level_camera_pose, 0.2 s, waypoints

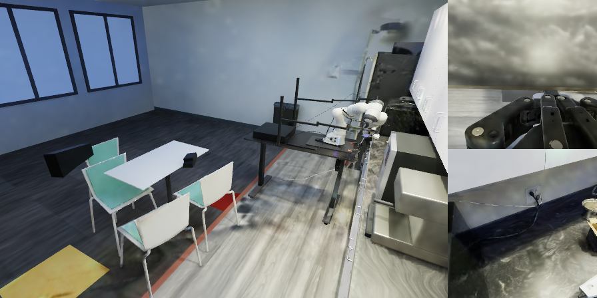R 1605 1108 2430, 18 98 -11, -52 0 -85, 1. Camera 1048, 0 41 91, 100 0 0
R901777857518598489448500415001

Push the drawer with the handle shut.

R905778857520597488447500415000
